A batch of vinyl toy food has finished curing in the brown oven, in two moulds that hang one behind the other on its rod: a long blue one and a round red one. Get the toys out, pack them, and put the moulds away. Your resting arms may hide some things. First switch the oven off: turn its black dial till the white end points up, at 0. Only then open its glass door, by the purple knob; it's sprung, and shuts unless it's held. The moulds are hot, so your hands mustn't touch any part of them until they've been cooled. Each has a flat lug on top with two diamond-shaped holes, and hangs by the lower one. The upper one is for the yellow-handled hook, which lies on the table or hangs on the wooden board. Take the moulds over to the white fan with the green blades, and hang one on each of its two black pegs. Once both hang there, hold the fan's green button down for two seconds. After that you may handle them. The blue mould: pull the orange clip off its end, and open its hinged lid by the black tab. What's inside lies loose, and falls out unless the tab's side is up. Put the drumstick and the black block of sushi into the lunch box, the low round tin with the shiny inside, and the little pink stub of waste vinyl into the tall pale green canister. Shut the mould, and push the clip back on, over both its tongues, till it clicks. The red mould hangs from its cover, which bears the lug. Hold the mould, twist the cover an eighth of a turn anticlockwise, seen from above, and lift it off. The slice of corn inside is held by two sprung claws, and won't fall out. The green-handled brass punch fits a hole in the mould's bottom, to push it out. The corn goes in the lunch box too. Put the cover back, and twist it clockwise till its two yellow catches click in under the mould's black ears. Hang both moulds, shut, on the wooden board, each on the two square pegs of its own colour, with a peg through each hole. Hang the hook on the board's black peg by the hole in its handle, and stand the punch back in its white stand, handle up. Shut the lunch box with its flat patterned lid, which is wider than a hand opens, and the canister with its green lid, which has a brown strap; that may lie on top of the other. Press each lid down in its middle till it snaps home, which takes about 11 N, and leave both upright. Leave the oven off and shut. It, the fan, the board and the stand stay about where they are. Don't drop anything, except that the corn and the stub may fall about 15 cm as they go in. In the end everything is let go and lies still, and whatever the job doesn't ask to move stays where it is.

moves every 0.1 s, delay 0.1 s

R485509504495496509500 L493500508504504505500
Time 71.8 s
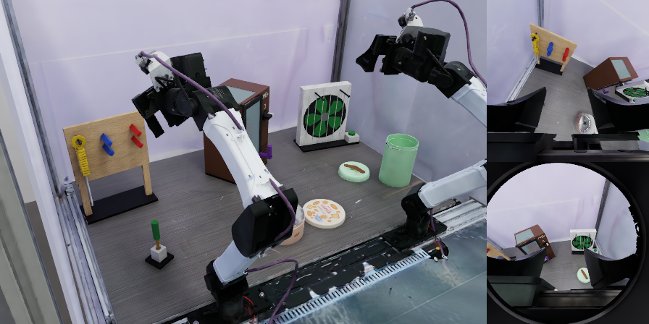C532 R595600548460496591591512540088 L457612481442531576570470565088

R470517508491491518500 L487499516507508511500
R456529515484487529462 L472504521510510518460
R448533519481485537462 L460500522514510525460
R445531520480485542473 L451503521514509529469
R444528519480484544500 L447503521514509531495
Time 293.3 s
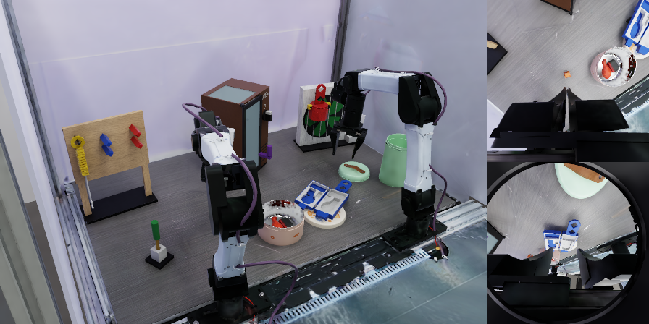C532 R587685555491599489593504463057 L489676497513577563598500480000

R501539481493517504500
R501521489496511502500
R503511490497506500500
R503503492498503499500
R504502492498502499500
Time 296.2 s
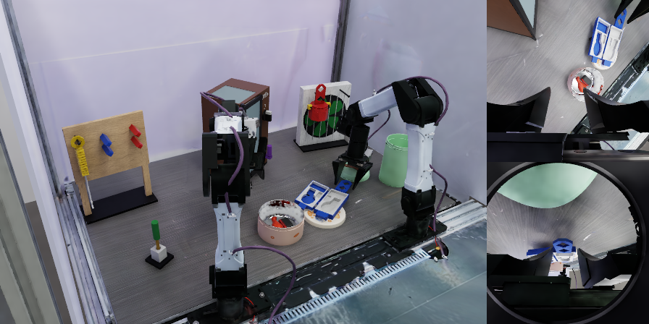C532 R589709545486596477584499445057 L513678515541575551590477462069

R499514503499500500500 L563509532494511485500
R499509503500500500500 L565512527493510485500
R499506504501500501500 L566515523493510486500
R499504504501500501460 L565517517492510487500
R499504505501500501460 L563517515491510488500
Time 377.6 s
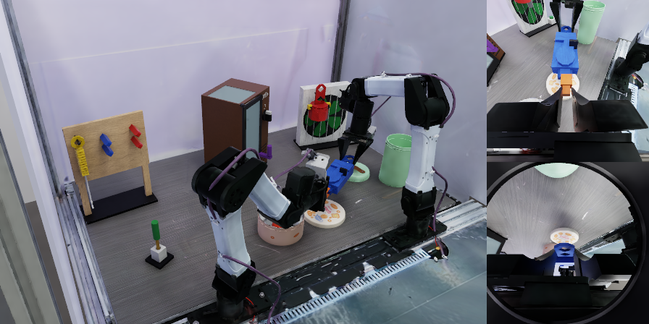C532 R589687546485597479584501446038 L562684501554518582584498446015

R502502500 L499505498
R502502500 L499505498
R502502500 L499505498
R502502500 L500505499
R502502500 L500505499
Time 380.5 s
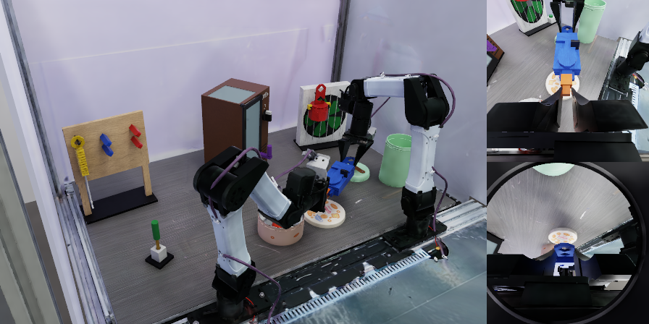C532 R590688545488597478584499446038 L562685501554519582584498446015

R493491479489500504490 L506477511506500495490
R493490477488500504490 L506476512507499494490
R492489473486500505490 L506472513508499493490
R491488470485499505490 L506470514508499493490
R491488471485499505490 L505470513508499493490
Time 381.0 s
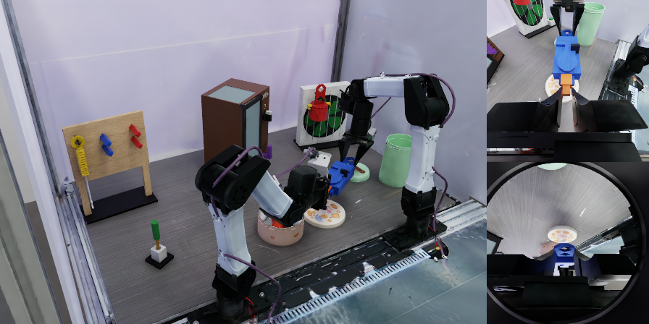C532 R589687544487596476584498446038 L563684503554518582584498446015

R491488472486499505490 L504470512508499493490
R491488472486499505490 L504470512508499493490
R491488471486499505490 L504470512508499493490
R491488471486499505490 L504470512508499493490
R492489474487499505490 L504472511508499493490
R492490477488500504490 L504474511507499494490
R494493483491500503490 L503479509506500495490
R496495489494500503490 L502485507504500497490
R497497496498500502490 L501490505502500498490
R499499503501500501490 L500495503501500499490
R500500506502500500490 L499498503500500500490
R501501508504500500490 L499501502499500501490
R500501508503500500490 L499500502
R499500506 L499499502
R499500506 L499499502
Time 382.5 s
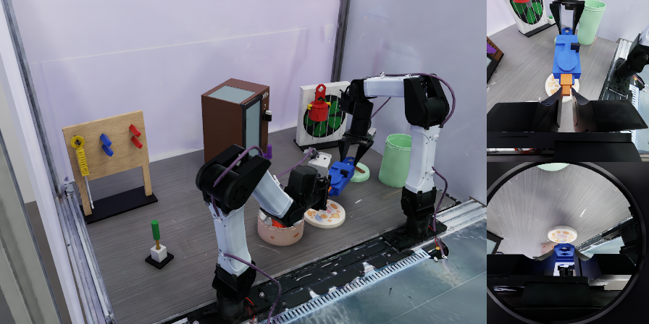C532 R589688544487596476584498447038 L563685503554519582584498446015

R499500506 L499499502
R499500506 L499499502
R499500506 L499499502
R499500505 L499499502
R499501505
R500502504
R500502503
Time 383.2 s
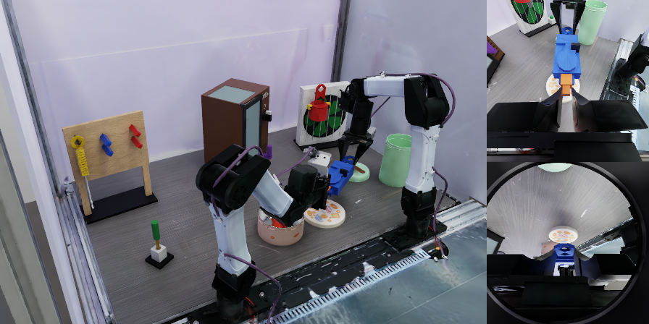C532 R589687545486596477584500446038 L563685503553520583584498446015

R501502502
R500502502
R500502501
R500502501
R500501501
R500501501
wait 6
L501499499501501500523
L501499499501501500523
L501499499501500500521
R500500496 L501497500
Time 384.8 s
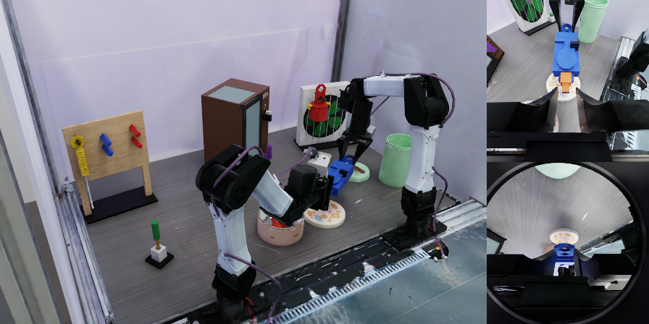C532 R589688547487597480585501447038 L563686503553521582584498446036

R501499493497501500490 L501496501
R501499492496501500490 L501496501
R501499493496501500490 L501496501
R501499493497501500490 L501496501
R500499493497500500490 L500497501
R500500494 L491508490498499501500
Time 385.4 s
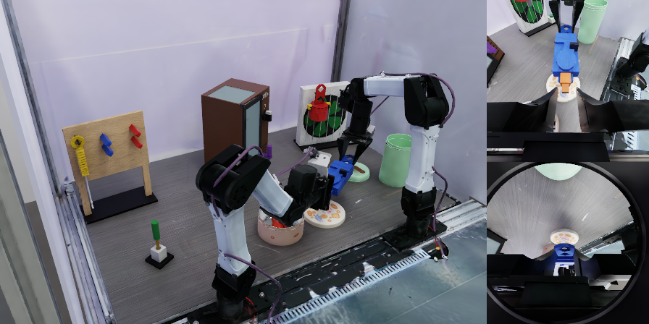C532 R589688547487597480585501447038 L563685503553520582584498446037

R500500495 L483519480496498503500
R500500497 L472532466489500508500
R500501498 L467533458485502509500
L459521459478505512500
L452516459471507514500
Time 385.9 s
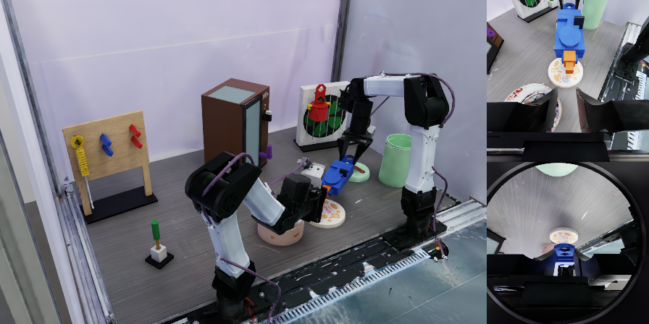C532 R589687546487597479585500447038 L555692495552529581584500446037

L440508463464507515500
L433501464461507516500
R489496485496503501490 L431498467461507517500
R478492470492505502490 L430501466461508517500
R462481459493507503490 L429504463461509519540
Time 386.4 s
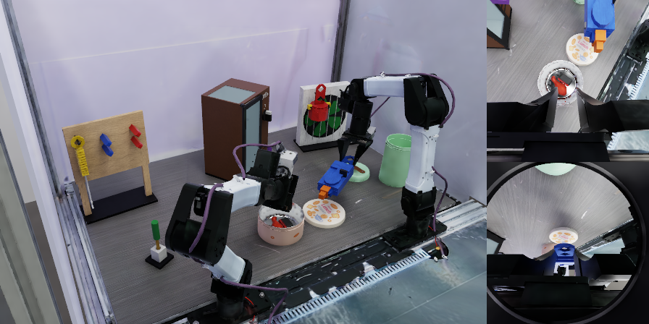C532 R588688544487596477584499446038 L530685492544557570586497449037

R450468453496507504490 L429503462462510520540
R441464455500508505490 L426501460462512523536
R438466459501509505490 L423497459463513525509
R434469467502510504490 L423495458463515526505
R430471473502511504490 L422493457463516526500
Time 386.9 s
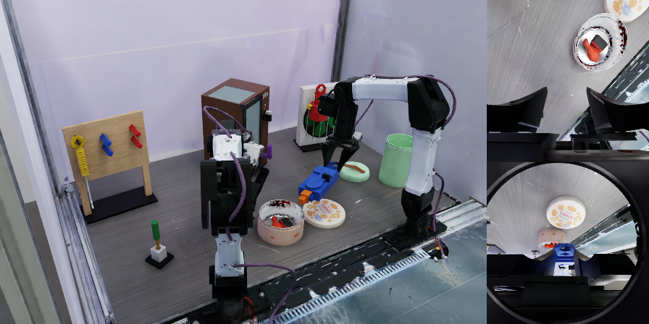C532 R571681526486595472583497445038 L499683489524587542585502448083

R426475481504512504490 L424491458463517526500
R424483486503512502490 L426489460464516524500
R424489488502512501490 L441491467469513518500
R423490489502512501490 L455493472474510513500
R423495491503510503490 L476496479482505506500
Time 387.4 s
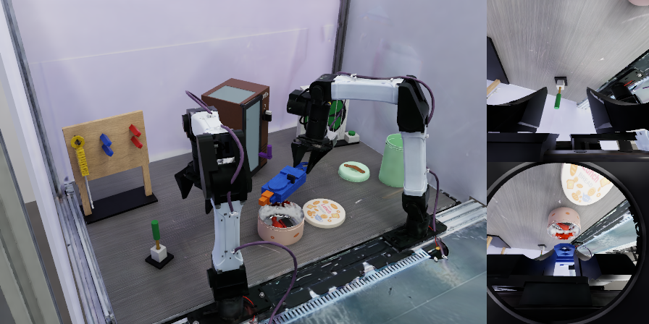C532 R545675516484595475580498439038 L471682485499600509576507436083

R423500493503509505490 L490497485489501500500
R426512497504507506490 L499495486493499498500
R428520501504505507490 L501494487494499498500
R430531506504503509490 L502493487494499498500
R431536509505502510490 L503493487494499498500
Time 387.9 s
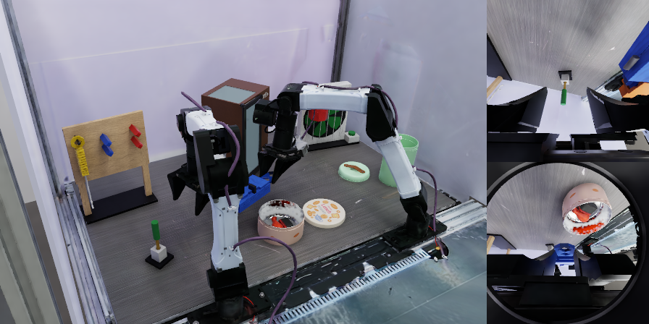C532 R522680511484595475576496435038 L467683484495600503574505433083

R435543511505501510490 L503493487494499498500
R438545512505500510490 L503494486494499498500
R446542512505500510490 L503495487494499498500
R454538513505500510490 L503497488495499498500
R469532512504500507490 L502498490496499498500
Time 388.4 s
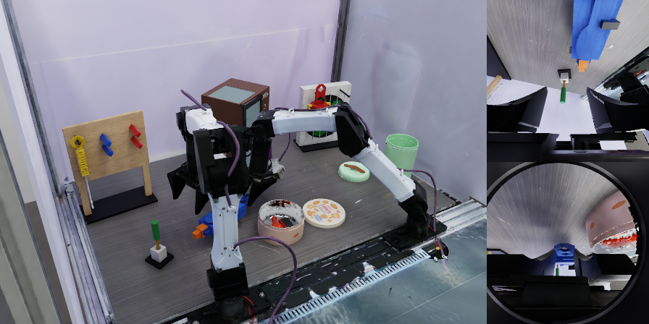C532 R505705513485596475575494434038 L467682483496600501574504433083

R479528512504501506490 L501500493497500499500
R483518511504501507490 L501500497
R485512510504501507490
R489510508504500505490
R493512507504500503490
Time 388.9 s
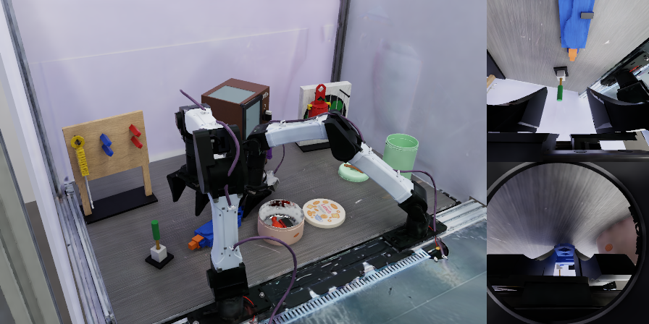C532 R501714514484595473575494434038 L467681481497600497575500434083

R491505509505500504490
R488499510506500506490
R489499510507500505490
R489499510507501505490
R490499510506501504490
R490499510506501504490
R490499510506500504490
R489499510507500505490
R490499510506500504490
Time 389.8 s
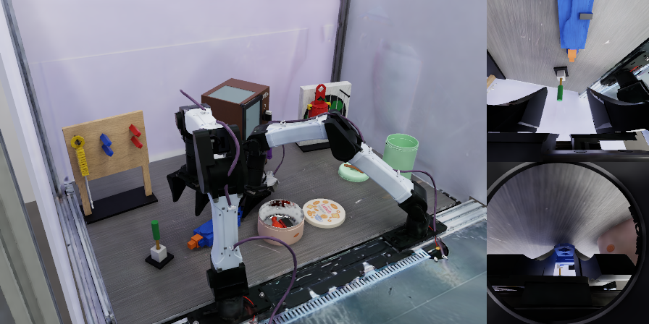C532 R501714514483594472575494434038 L467681481497600497575500433083

R491499509506501504490
R494499506504501502490
R496498504
R499498501
R499498501
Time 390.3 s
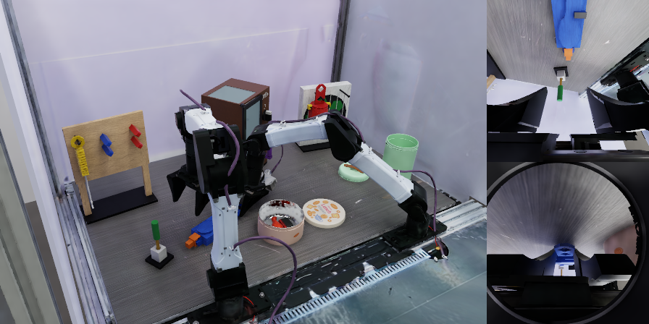C532 R499715516480595477575500434038 L467681481497600497575500433083

R499498501
R499498501
hold
hold
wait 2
R500499498
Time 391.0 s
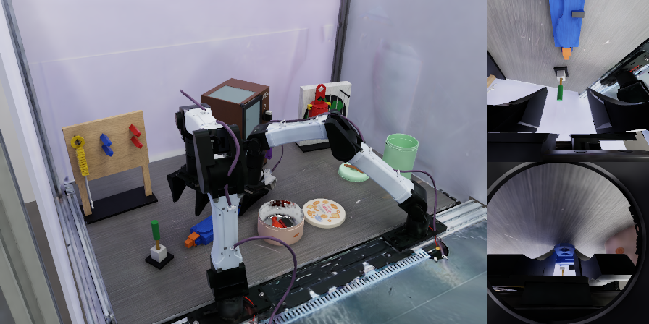C532 R499714517480595478574501433038 L467681481497600497575500433083

R500499498
R500499498
R500499498
R500499498
R500499498
R500499498
R500499498499499501521
R500499498499499501521
R500499498499499501520
hold
R502500498
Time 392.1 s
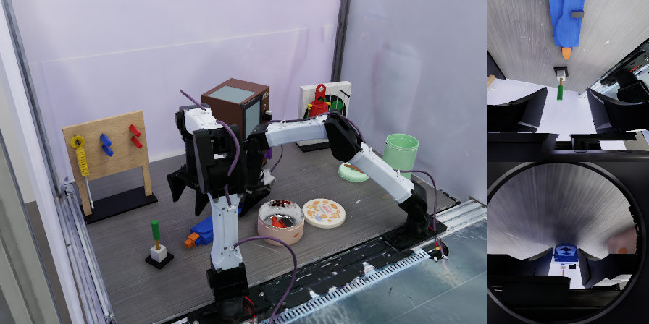C532 R498714517478595479574502433058 L467681481497600497575500433083

R503501499
R503501499
R503501499
R502500500
R504489499500500498500
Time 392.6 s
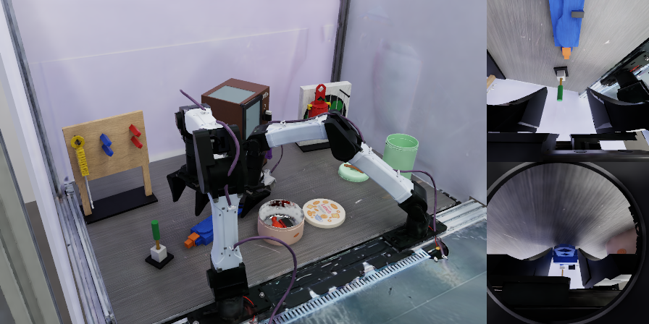C532 R498715517479595478575501434058 L467681481497600497575500433083

R507478498499500497500
R510464500501500496500
R510451502503499497500
R516453509510498496500
R523460515516497494500
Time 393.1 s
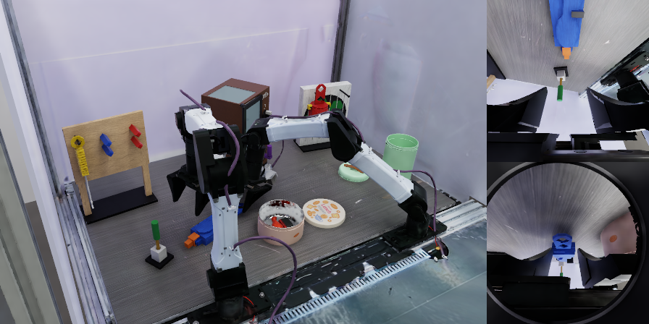C532 R499708516481596478575500434058 L467681481497600497575500433083

R532459528528497495500
R535454540538497497500
R541445544545497499500
R541438547548496500500
R540438547548496500500
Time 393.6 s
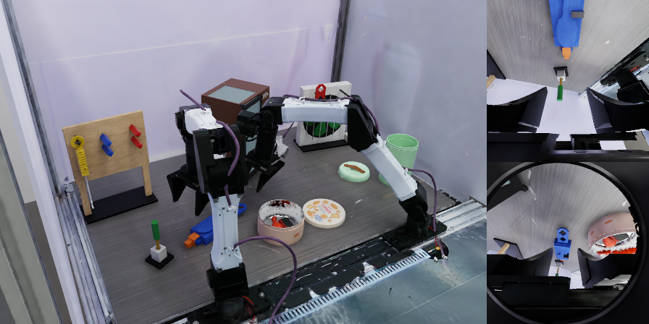C532 R512691524485599507579516440058 L467681481497600497575500433083

R538440548548497499500
R539447549547497498500 L508505513503498500500
R539448550546497497500 L516510526506496501500
R540456551544494495530 L529519542507496500500
R540462553542493494530 L539527552507495500500
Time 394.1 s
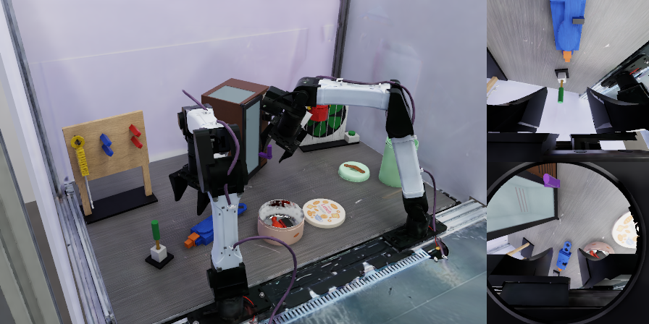C532 R528670536482584551582541461061 L469683484497600498574502433083

R542476554539490490522 L543532553505495499500
R541485554538488487500 L544533552504495498500
R541493559537487486500 L534528541502495499500
R540496559537486485500 L526523531501496499500
R534491562538486488500 L515515517499497499500
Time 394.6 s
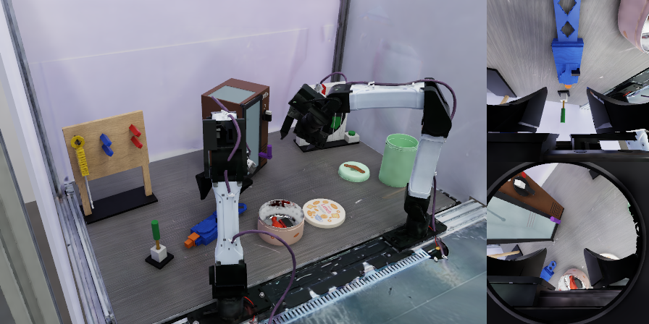C532 R548669549480563575592538493087 L485695501496600499573502431083

R527484564540486492500 L508510507498498499500
R522476568544488496500 L505504502
R520471569547488498500 L504501500
R520463568550489500500 L504500500
R522455567554489502500 L504500500
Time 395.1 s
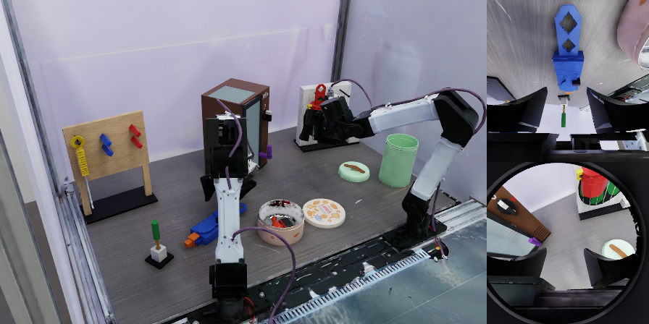C532 R564674569474535590596521519087 L486699504496600497573501432083

R527460566554491500500 L504500500
R531470566552492498500 L504500500
R530485562544495496500 L503500500
R528493558536497496500 L503500500
R520501543523499497500
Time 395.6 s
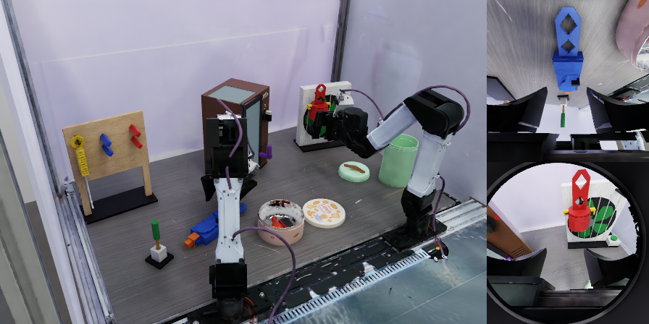C532 R575675591469501595595506531087 L487699504496600498574501432083

R511506526511501499500
R502493512508500502500
R497488507507500503500
R498489507506500503500
R498491506505501503500
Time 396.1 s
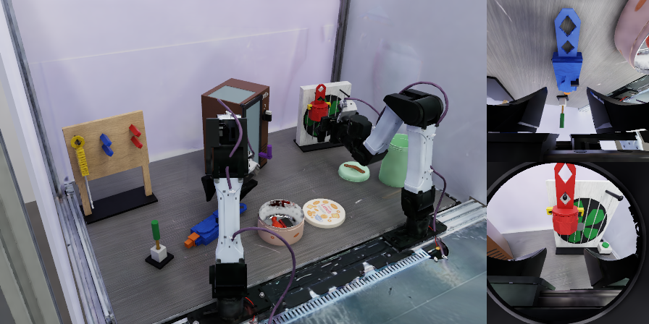C532 R581680599470495595595499530087 L487699504497600498574501433083

R499493506504501503500
R499493506504501503500
R499493506504501502500
R498492505503500502500
R498491504503500502500
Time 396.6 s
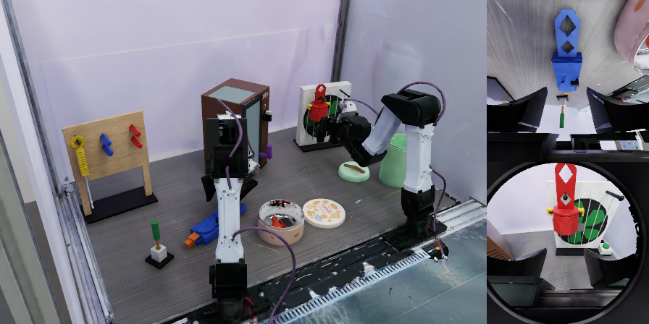C532 R581680599470493595595499530087 L488699504497600498574500433083

R499494502
hold
hold
R500502500
R500503500
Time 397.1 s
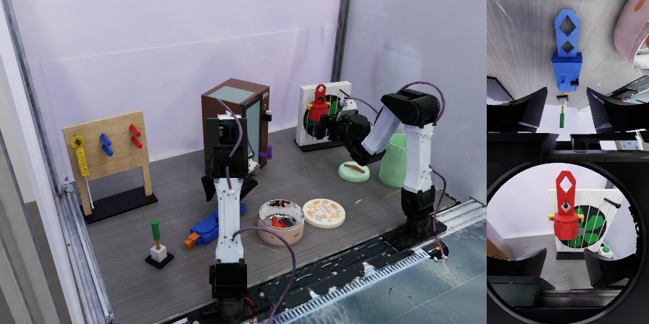C532 R580678600470489595595500530087 L488699504497600498574500433083

R500502500
R500503500
R500502500
R500502500
R500502500
R500502500
R500502500
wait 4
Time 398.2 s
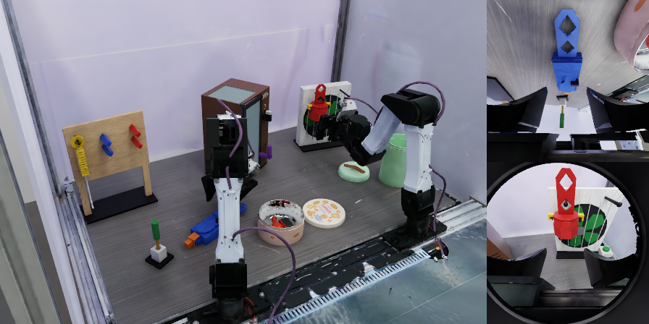C532 R580678600470490595595499530087 L488699504497600498574500433083

hold
R497498505 L499509498
R495497510500500501500 L499519495499500500500
R492497518 L499528495
R491499523 L500536493
R491503525499500501500 L499536494
R493505525 L499533495
R495506522 L499528495
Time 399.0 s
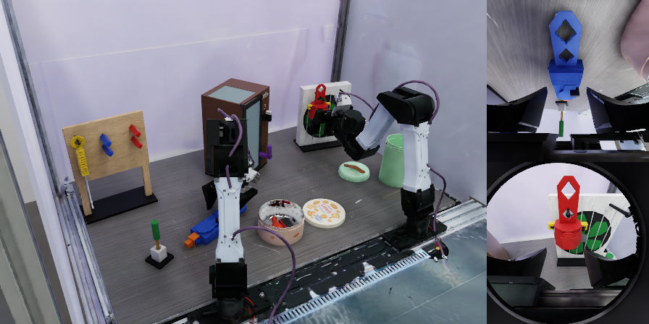C532 R577676608470488595595500530087 L488707504497600497574500433083

R495505519 L500525494
R496503517 L500520492498500500500
R496502517 L500517489496500500500
R496503517 L499509496498500500500
R496504516 L499503502500500500500
